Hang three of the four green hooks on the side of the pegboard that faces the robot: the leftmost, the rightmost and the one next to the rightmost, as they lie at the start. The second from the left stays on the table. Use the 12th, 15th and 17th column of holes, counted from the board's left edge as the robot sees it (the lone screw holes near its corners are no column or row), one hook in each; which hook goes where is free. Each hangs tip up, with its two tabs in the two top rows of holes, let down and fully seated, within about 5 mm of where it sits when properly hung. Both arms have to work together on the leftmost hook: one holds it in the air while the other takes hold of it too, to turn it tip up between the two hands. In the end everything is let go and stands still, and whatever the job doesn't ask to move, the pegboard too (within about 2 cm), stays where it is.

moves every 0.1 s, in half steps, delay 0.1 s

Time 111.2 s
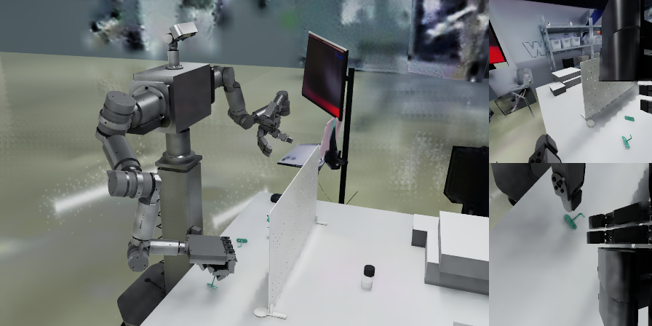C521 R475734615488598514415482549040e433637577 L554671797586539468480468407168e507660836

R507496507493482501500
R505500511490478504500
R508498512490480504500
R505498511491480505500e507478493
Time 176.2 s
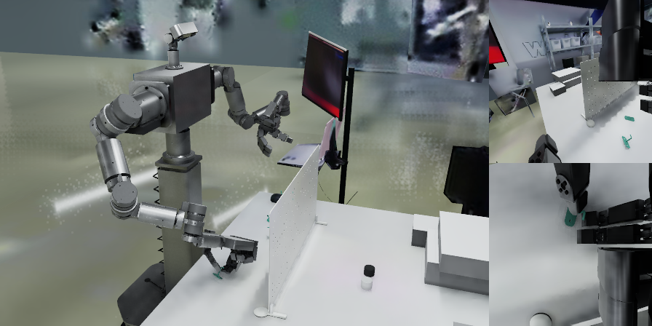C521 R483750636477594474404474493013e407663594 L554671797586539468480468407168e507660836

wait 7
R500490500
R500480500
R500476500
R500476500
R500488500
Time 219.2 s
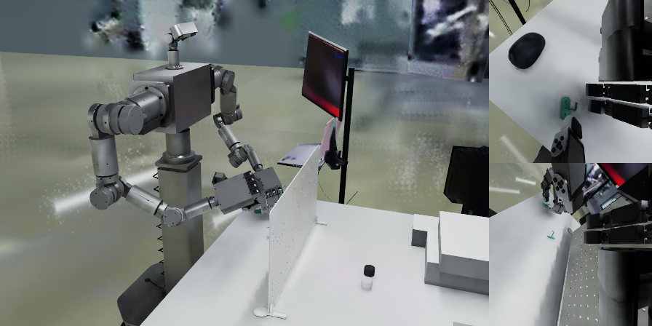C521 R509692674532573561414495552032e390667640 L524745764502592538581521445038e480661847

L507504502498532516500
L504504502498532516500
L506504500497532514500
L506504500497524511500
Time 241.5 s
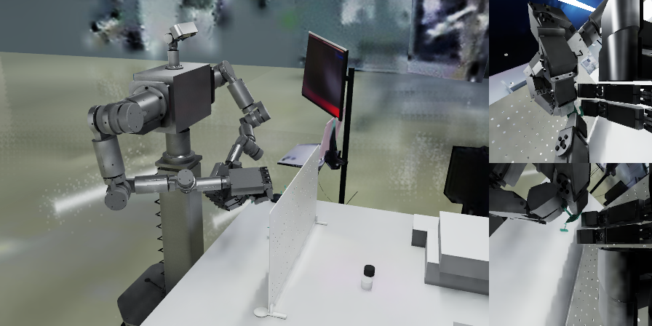C521 R516696687511592537421485559013e394668641 L505699688579487439439494421013e509655808

hold
hold
hold
R501500499499500501509
R501500499499500501509
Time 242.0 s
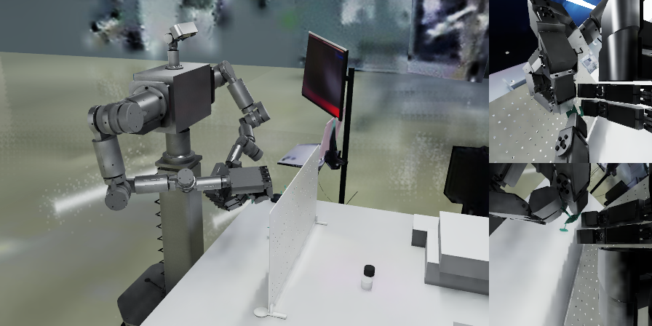C521 R516696686510592537421485559019e394668640 L505699688579488440439495421013e509655808

hold
hold
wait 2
R499500499
R499502499
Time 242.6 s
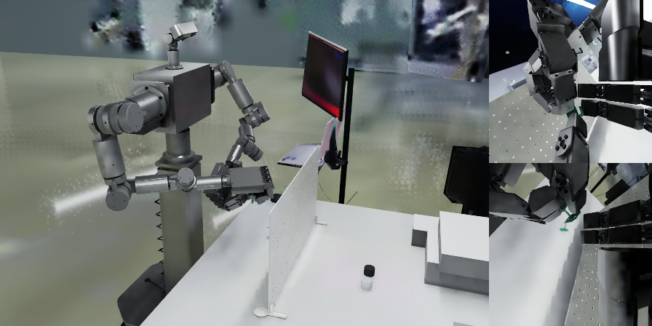C521 R516696686510593537421485559022e395668640 L505699688579488440439494421013e509655809

R499504499
R497504497
R497504497
R499504499
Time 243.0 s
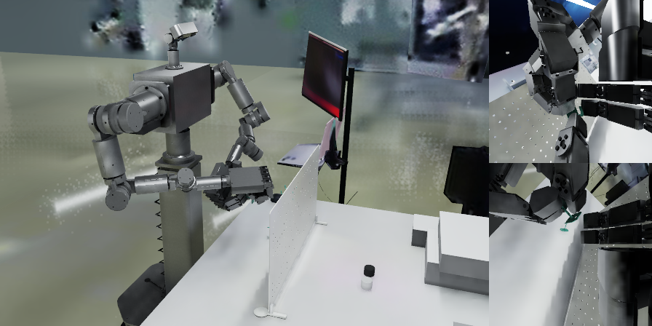C521 R515696687510593537420486559022e394668640 L505699688579488440439494421013e509655809

hold
hold
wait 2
R499502499496498504500
R500500500490496510500
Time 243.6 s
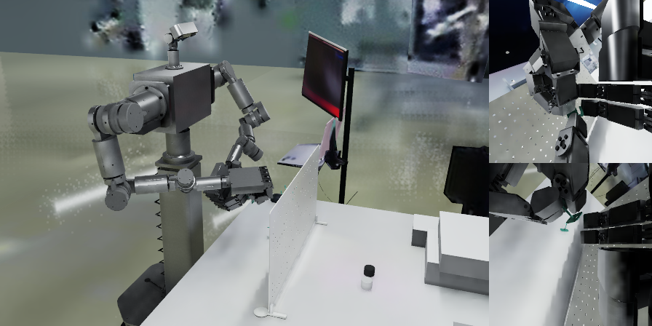C521 R515697686508593537421484559022e396669637 L506699688579488440439494421014e509655809

R500500497484496509500
R500500497486496508500e541506456
R500500497487496509500
R500500497488496508500
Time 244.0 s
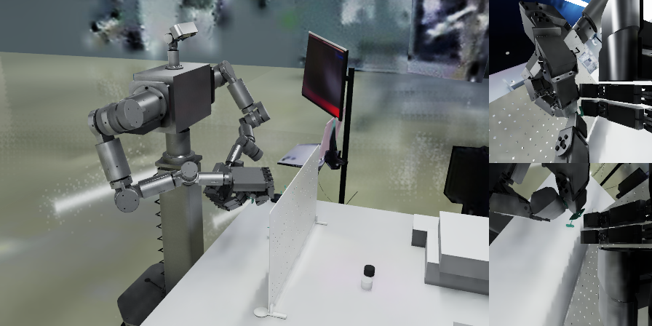C521 R515698686499596526421484559022e403670628 L505699688579487440439495421014e509655809

R501500499493496507500
R501500499494498505500
hold
hold
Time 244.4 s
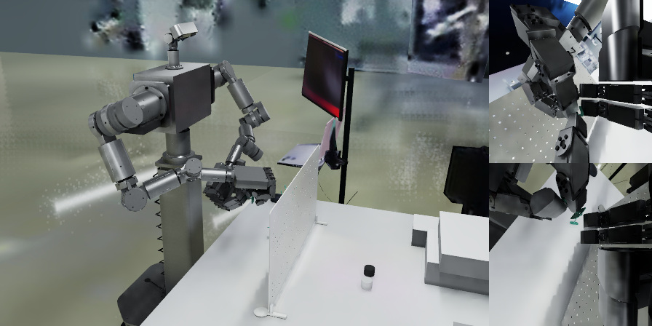C521 R515698685495597522420483558023e408670625 L505699688579487440439494421014e509655809

hold
hold
R500496500
R500494500
R501494501
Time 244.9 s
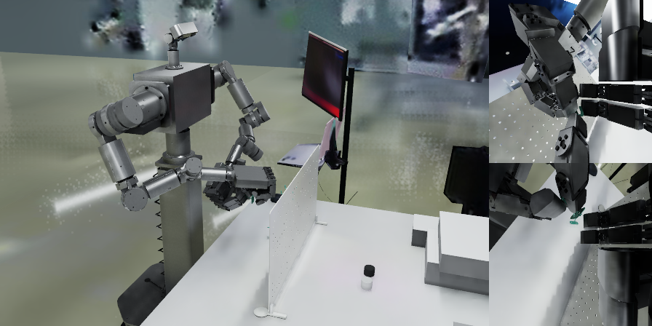C521 R515697685495597522420483558023e408670624 L505699688579487440439494421014e509655809

R501494501
hold
hold
hold
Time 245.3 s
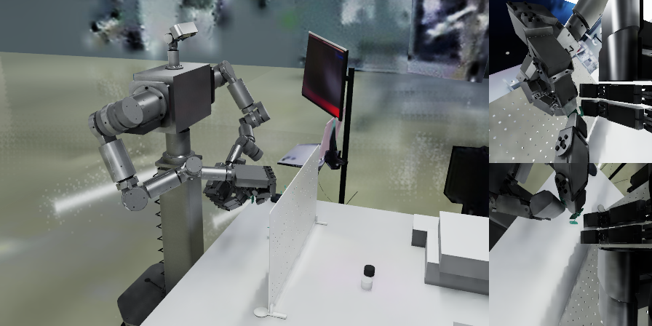C521 R515697685495598522420483558023e409670624 L505699688579487440439494421014e509655809

hold
R500500500500500500490
R500500500500500500490
hold
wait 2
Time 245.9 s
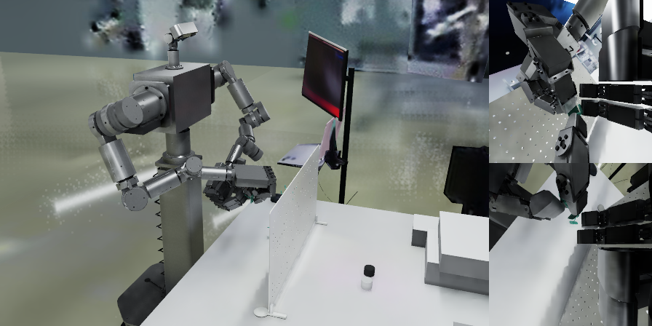C521 R515696685495598522420483558013e409670624 L505699688579487440439494421014e509655809

hold
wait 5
L500500500500500500509
L500500500500500500509
hold
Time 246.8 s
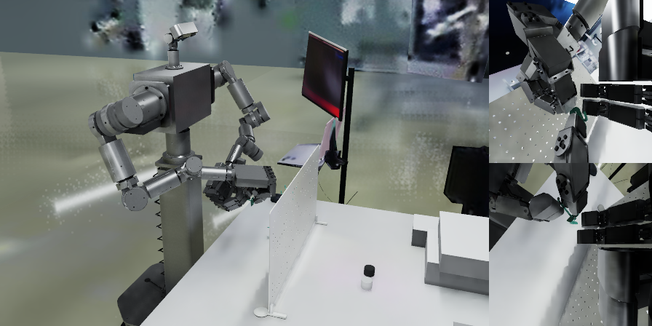C521 R515696685495598522420483558013e409670624 L505699688579487440439494421022e509655809

hold
hold
hold
L500500500505502506500
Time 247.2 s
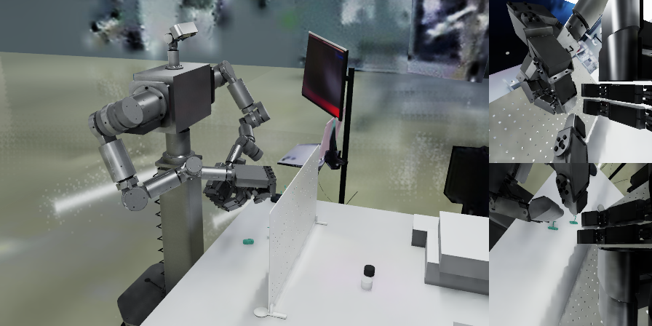C521 R515696685495598522420483558013e409670624 L505699688579487440439494421022e509655808

L500498500509502513500
L501496499509500513500
L500496497511502514500
L500496497511502514500
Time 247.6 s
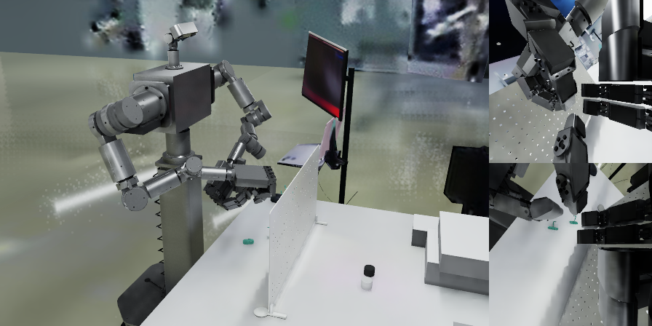C521 R515696685495598522420483558013e409670624 L505700689579500438438495422022e511653806

L501496499508500512500
L501498499507500507500
L501498499505502506500
hold
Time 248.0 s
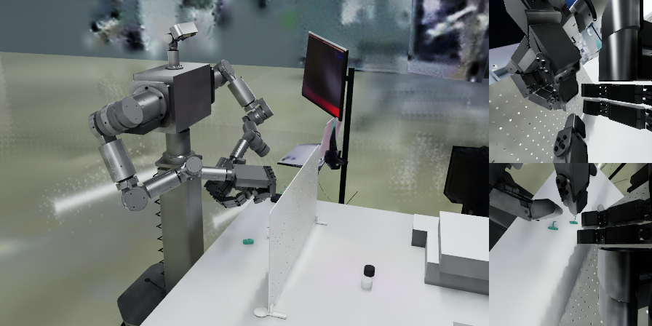C521 R515696685495598522420483558013e409670624 L505699689578510438438495421022e513651804

hold
hold
hold
R498496489 L496510507500498503500
R494490479 L490520512
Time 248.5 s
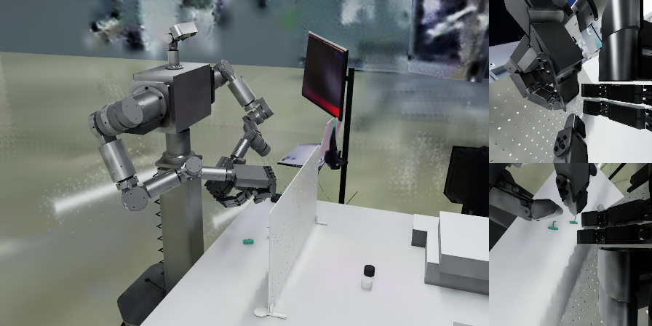C521 R514696685495597522420483558013e409670623 L505699688578510439439494421022e513651804

R494488476 L488522514500496503500
R494486476 L488524514
R495490480 L491518511500496503500
R494494479500498500500 L493516510501494504520
